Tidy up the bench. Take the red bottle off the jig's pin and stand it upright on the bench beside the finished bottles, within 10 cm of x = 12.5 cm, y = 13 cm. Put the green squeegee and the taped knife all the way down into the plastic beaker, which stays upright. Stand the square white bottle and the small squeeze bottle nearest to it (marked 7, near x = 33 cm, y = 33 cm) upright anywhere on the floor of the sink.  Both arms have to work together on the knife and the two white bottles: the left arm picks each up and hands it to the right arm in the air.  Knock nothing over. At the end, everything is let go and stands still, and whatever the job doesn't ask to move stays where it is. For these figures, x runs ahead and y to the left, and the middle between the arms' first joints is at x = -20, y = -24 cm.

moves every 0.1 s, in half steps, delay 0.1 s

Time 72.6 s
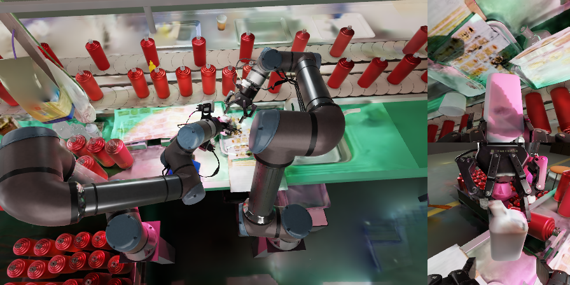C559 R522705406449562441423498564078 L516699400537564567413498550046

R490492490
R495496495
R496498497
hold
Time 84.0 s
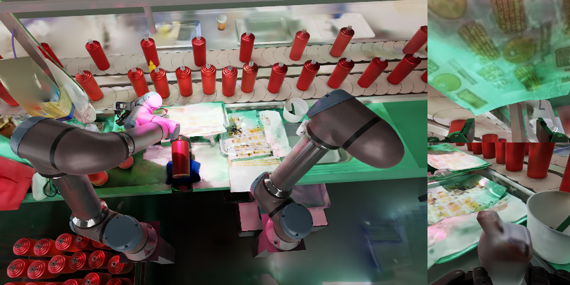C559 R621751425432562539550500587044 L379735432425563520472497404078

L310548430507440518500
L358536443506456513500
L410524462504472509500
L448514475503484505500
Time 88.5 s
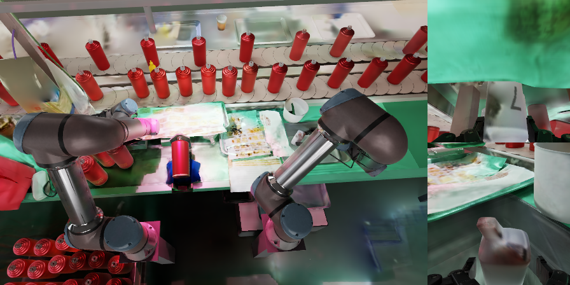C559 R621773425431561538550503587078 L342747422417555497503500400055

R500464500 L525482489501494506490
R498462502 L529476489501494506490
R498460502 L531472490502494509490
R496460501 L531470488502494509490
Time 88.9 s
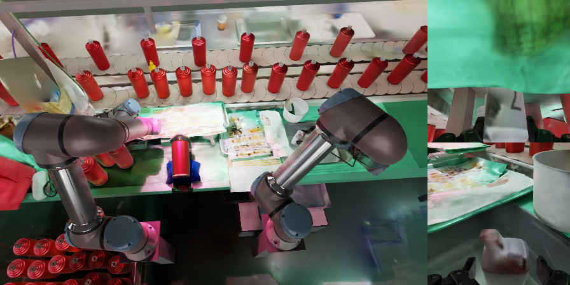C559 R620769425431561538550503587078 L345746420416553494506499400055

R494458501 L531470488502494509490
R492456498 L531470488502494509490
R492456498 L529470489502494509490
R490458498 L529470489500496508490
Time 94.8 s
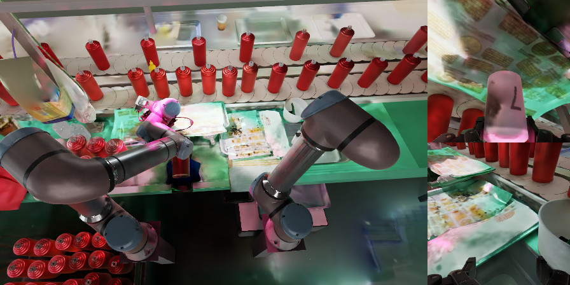C559 R613749424431561538550502587078 L431722432453570554423498436055

L735458477503586495490
L751450458507594495490
L701458462507576497490
L719450443511584498490
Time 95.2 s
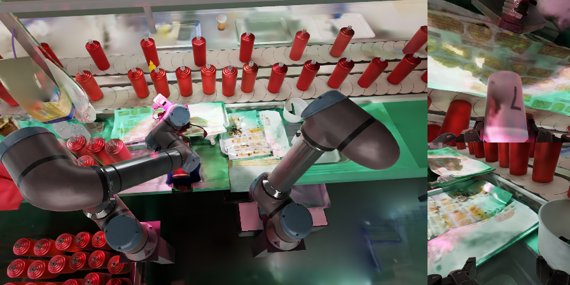C559 R613749424431561538550502587078 L459717429478570568405501468055

L727442427513590498490
L739434407517596497490
L687446421515578499490
L679442409516576499490
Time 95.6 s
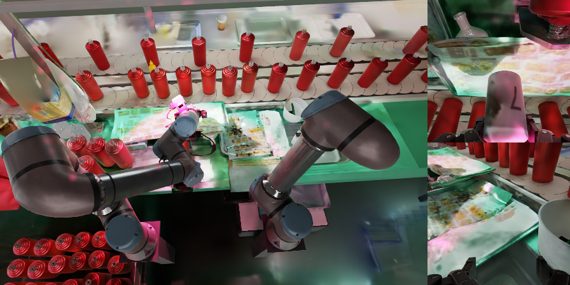C559 R613749424431561538550502587078 L486710420505567575400502504055

L666442404518572500490
L659440399521570498490
L644442400521566498490
L617450411519556498490
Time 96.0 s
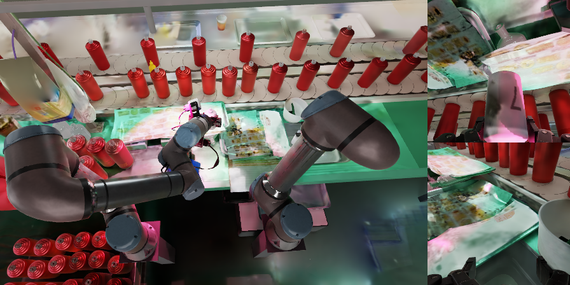C559 R613749424431561538550502587078 L505703409527561575406501533055

L585462431515542499490
L554474456510528500490
L532486474506516499490
L515492487502508500490
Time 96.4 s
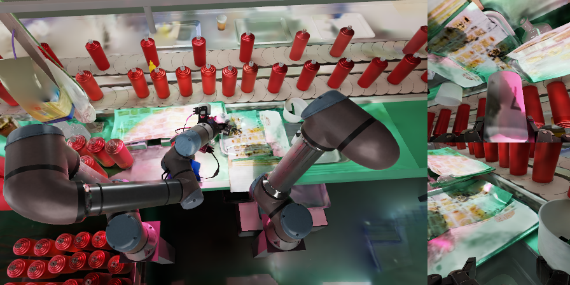C559 R613749424431561538550502587078 L515699402539557573412500547055

L507496493
L503498496
hold
hold
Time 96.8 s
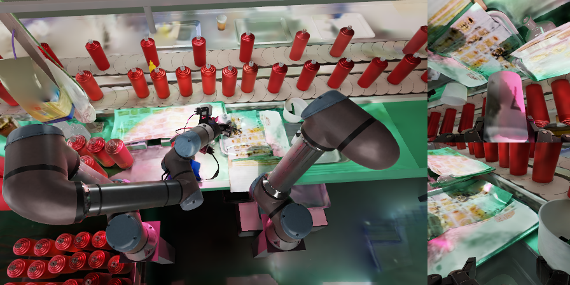C559 R613749424431561538550502587078 L516699401541556572413499550055

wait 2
R491498502500496498500
R466490509500482498500
R424478522499464496500
R376460530499440494500
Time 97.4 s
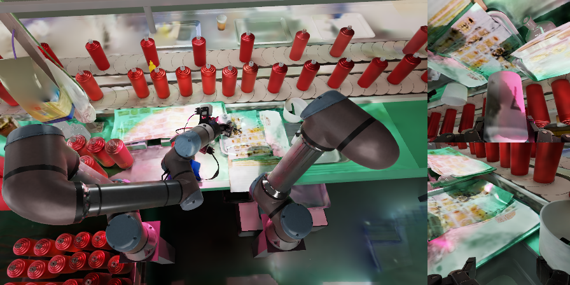C559 R611748425430562536547502588078 L516698400541556572413499550055

R324442534499418494500
R274424529499396494500
R234402515499380494500
R285420504499402496500
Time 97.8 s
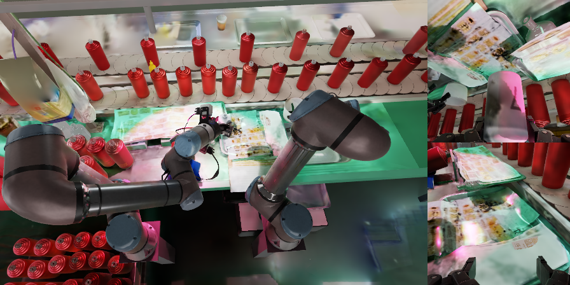C559 R589741429424564509513501599078 L516698400541556572413499550055

R267404482500394498500
R254390457500388500500
R302410459500410502500
R286394437499400504500
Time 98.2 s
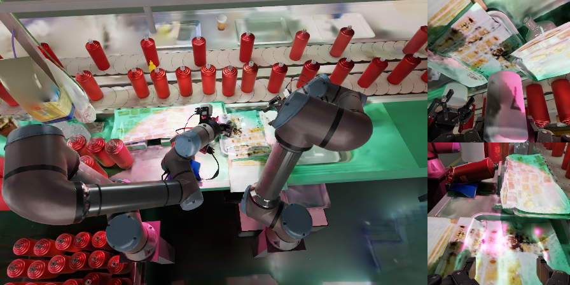C559 R565731428427565480474501597078 L516698400541556572413499550055

R284386416499396504500
R331408428499418504500
R330400413497416505500
R345402406497420505500
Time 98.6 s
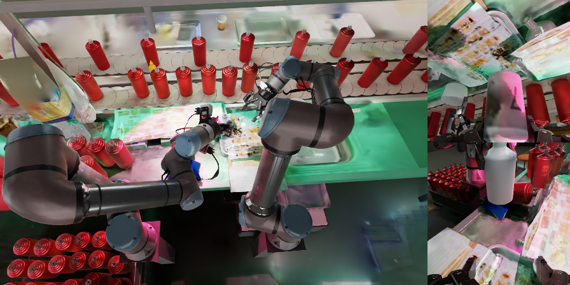C559 R538717419441564450435501576078 L516698401541556572413499550055

R359406407497424505500
R389424421497438505500
R426448442497458504500
R458470465498474502500
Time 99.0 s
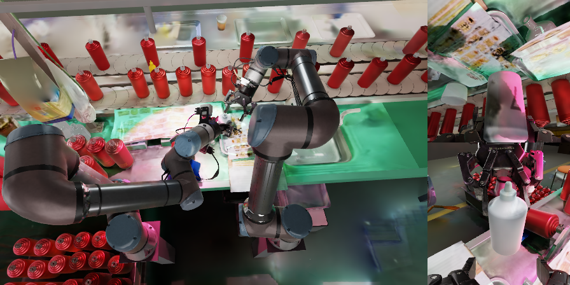C559 R523707410455562435418500557078 L516698401541556572413499550055

R477486481498488502500
R489494492500494500500
R495498497
hold
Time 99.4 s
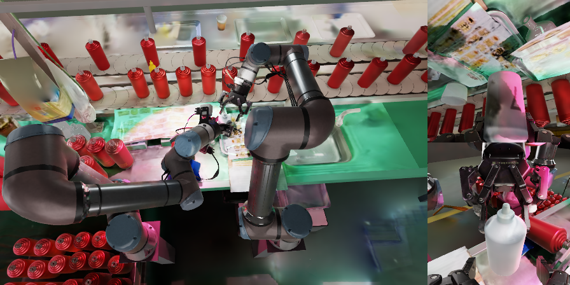C559 R520704406460561432414500550078 L516698401541556572413499550055

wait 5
R497506493
R493512484
R490518478500500502500
R485520471
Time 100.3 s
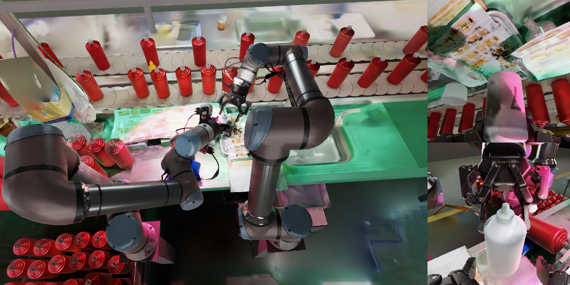C559 R519705405461562432413500550078 L516698401541556572413499550055

R484522468
R484522468
R487518475
R488514479
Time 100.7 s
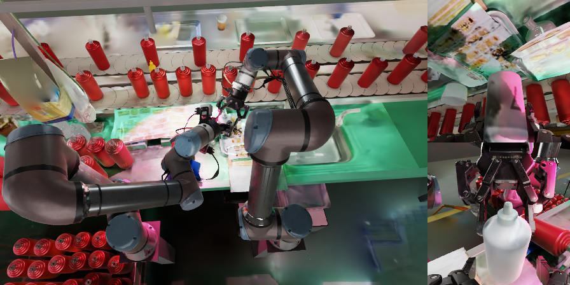C559 R517707402460561432413499550078 L516698401541556572413499550055

R489512482
R491510484
R493508486
R494506489500500500460
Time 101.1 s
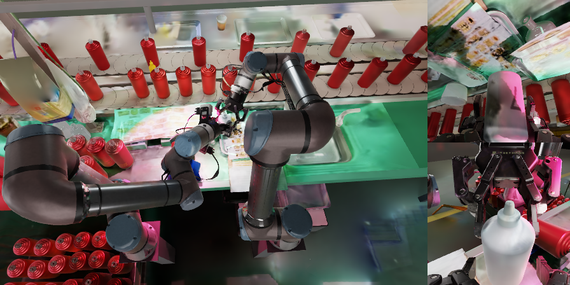C559 R516709400460561432413499550078 L516698401541556572413499550055

R496504491500500500460
R497502493500500500460
R497500495
R499500496500500502460
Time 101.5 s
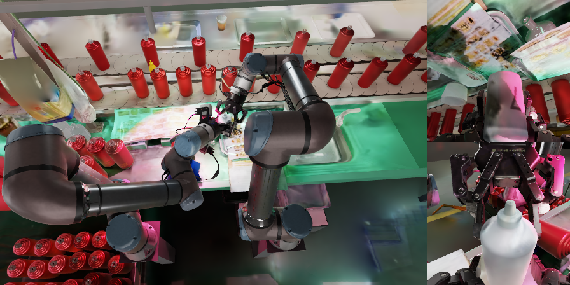C559 R516710400460561432413499549060 L516698401541556572413499550055

R498500498500500502460
R498500498500500502460 L500500500500500500533
R498498498500500500460 L500498500500500500533
L500498500500500498533
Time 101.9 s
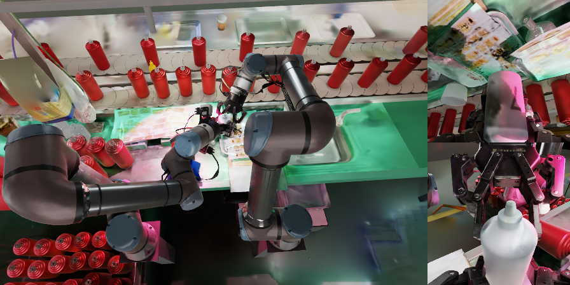C559 R516710399460561432413499549053 L516699400541557572413499550055

L500498500500500498533
L499494496500500498532
L495492493500500500516
L494490489
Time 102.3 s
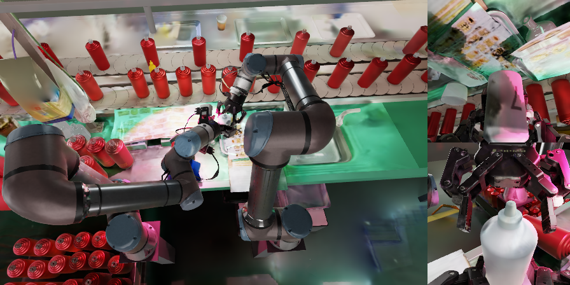C559 R515710399460561432413499549053 L516698400541556572413500550088

L493490486
L493490484
R502500502 L493490486
L493490486
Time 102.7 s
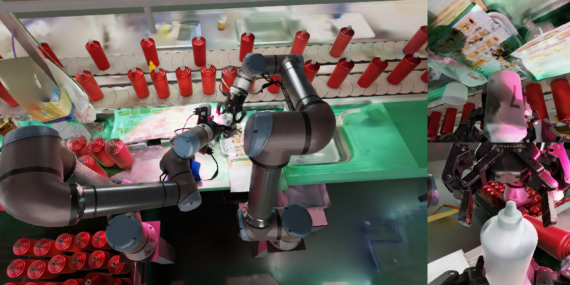C559 R515710399460561432413499549053 L515697399541556572413500550088

R503498505 L494492489
R503498505 L494492489
R503498505 L496492489
R501500504 L496494491
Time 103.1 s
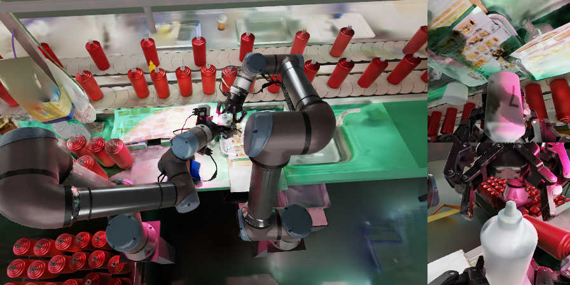C559 R516709399460562432413499549053 L514696398541556572413500550088

R501500504 L498494491
R501500504 L497496493
R501500504 L497496493
R503500505 L497496493
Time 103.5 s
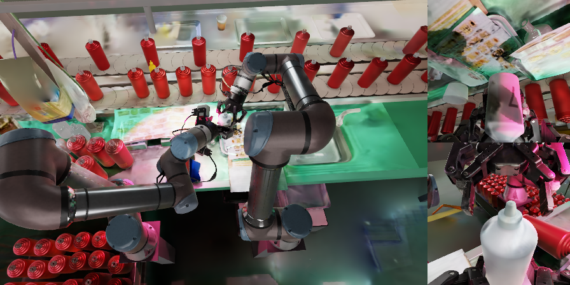C559 R516709400460561432413499549053 L514695397541556572413500550088

R503500505 L497496493
R504498503 L497494493
R502498502 L497494493
R502498502 L497494493
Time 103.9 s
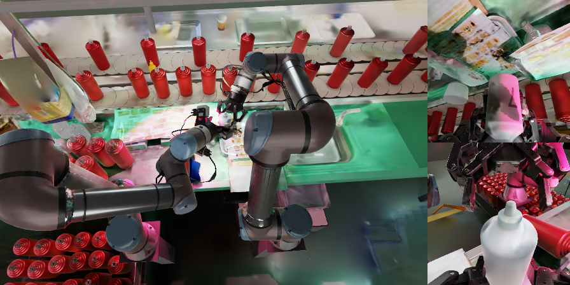C559 R516709400460561432413499549053 L513695396541556572413500550088

R502498502 L498496491
R502498502 L498496491
L497496493
L499496496
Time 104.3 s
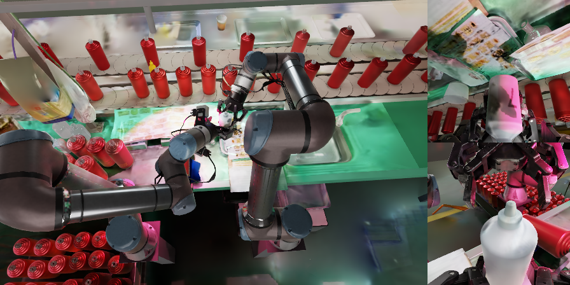C559 R517709401460561432413499549053 L513694395541556572413500550088

L499498496
hold
hold
hold
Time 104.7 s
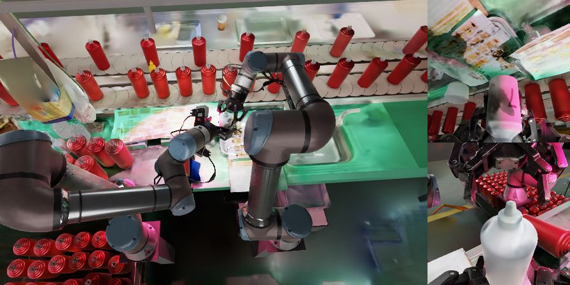C559 R517709401460561432413499549053 L513694395541556572413499550088

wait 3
R511504506500504500490
R540518522500510500490
R589536546500522500490
R646560568500536500490
R706584582498548500490
R676572568498542500490
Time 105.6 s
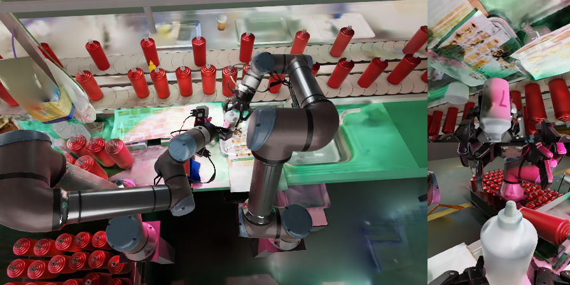C559 R528714407454562436419499558053 L513694395541556572413499550088

R716586563498550500490
R753600548498558500490
R710582533500548500490
R745596518500556500490
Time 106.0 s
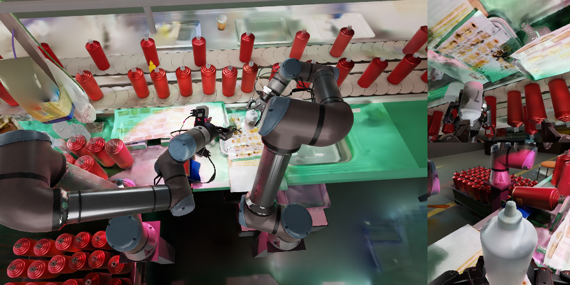C559 R551722414443561446431499572053 L513694395541556572413499550088

R768604494500562500490
R718584490500550500490
R739592468500556500490
R741594446498558500490
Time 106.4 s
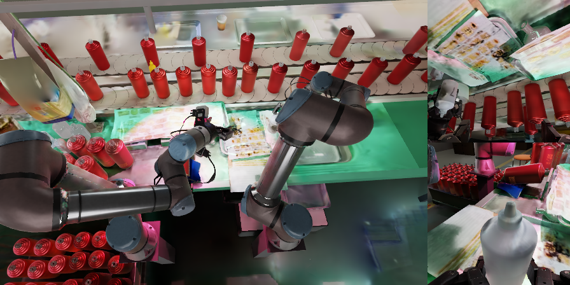C559 R584735415431561462452499588053 L513694395541556572413499550088

R689574450498546500490
R690576436498548500490
R674572426498546500490
R658568425500542500490
